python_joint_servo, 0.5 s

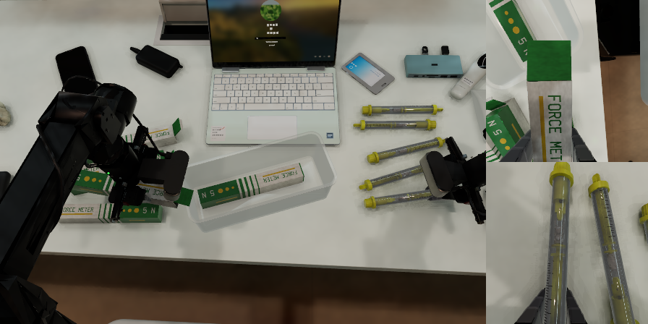R joints -13 121 86 -69 -32 -120, 351 -300 25, -9 55 -83, 98 18 2, 17. L joints -7 96 87 -80 10 91, 298 242 142, -2 -17 -99, -99 14 0, 32. Camera 3 4 850, 45 9 -89, 5 -100 -7
right.servo_j([-0.228, 2.112, 1.497, -1.196, -0.559, -2.086])
right.gripper.move(0.017)
left.servo_j([-0.130, 1.674, 1.514, -1.399, 0.166, 1.594])
left.gripper.move(0.032)

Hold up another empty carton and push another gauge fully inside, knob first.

right.servo_j([-0.275, 1.883, 1.412, -1.167, -0.649, -2.131])
right.gripper.move(0.004)
left.servo_j([-0.332, 1.701, 1.611, -1.434, 0.162, 1.310])
left.gripper.move(0.027)
